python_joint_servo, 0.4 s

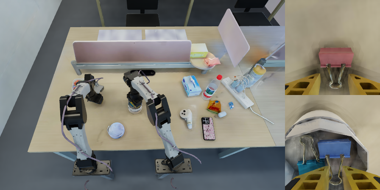R joints 29 134 120 -85 -5 76, 362 -16 75, -17 0 -98, -72 -68 12, 14. L joints 5 123 88 -47 4 23, 431 254 14, 14 -6 -99, -32 -95 1, 32. Camera -116 -40 979, 52 -2 -85, -2 -100 1
right.servo_j([0.499, 2.338, 2.096, -1.481, -0.079, 1.323])
right.gripper.move(0.014)
left.servo_j([0.081, 2.149, 1.529, -0.818, 0.077, 0.404])
left.gripper.move(0.032)

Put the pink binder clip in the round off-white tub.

right.servo_j([0.502, 2.337, 2.098, -1.484, -0.076, 1.318])
right.gripper.move(0.029)
left.servo_j([0.081, 2.148, 1.528, -0.815, 0.076, 0.404])
left.gripper.move(0.006)
